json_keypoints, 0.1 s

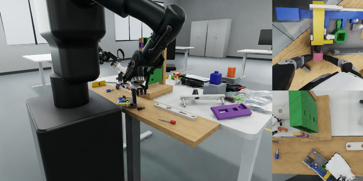R 234 -100 23, 5 10 -99, 53 84 12, 20, tips -3 116 203, -4 156 209, -13 120 143, -34 125 145, -52 130 146. L 393 219 10, -13 -23 -97, 87 -49 0, 34, tips 11 108 207, 12 162 212, 20 120 144, 41 126 145, 59 131 145. Camera -231 -769 348, 55 78 -30, 81 -58 -1
{"right": {"points": [227.8, -112.7, 141.8, 223.5, -116.9, 20.3, 244.4, -83.5, 24.9], "thumb": [-3.0, 115.8, 203.1], "index": [-3.9, 156.4, 208.7], "middle": [-12.7, 120.2, 143.3], "ring": [-33.8, 124.7, 144.7], "little": [-51.8, 130.4, 146.1]}, "left": {"points": [407.8, 246.3, 126.0, 416.1, 205.4, 10.3, 369.2, 232.1, 10.1], "thumb": [10.6, 107.9, 206.7], "index": [12.3, 162.2, 211.7], "middle": [20.2, 119.7, 144.0], "ring": [40.6, 125.6, 145.0], "little": [58.5, 130.8, 145.5]}}

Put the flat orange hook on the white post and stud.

{"right": {"points": [227.8, -112.7, 141.8, 221.8, -119.4, 20.0, 245.9, -80.9, 25.3], "thumb": [-3.0, 116.1, 203.0], "index": [-3.8, 156.0, 208.5]}, "left": {"points": [407.0, 246.5, 123.8, 416.9, 204.8, 8.1, 366.7, 233.4, 7.9], "thumb": [10.6, 108.5, 206.6], "index": [12.3, 161.8, 211.5]}}
